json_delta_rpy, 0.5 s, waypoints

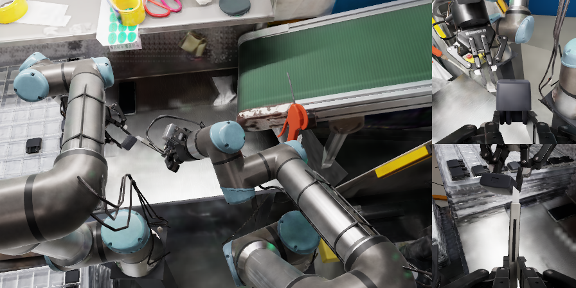R 230 134 226, 30 57 -77, 94 -31 13, 13. L 257 260 258, -35 -68 -64, -78 59 -21, 36. Camera -324 -17 1190, 52 1 -85, 1 -100 0

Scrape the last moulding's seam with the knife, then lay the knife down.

{"right": {"position": {"x": 7.1, "y": -14.1, "z": 12.7}, "rotation": {"roll": 0.3, "pitch": 0.0, "yaw": 0.2}, "grip": 0.00}, "left": {"position": {"x": 0.0, "y": 0.1, "z": -0.3}, "rotation": {"roll": 4.7, "pitch": 7.5, "yaw": 7.7}, "grip": 0.00}}
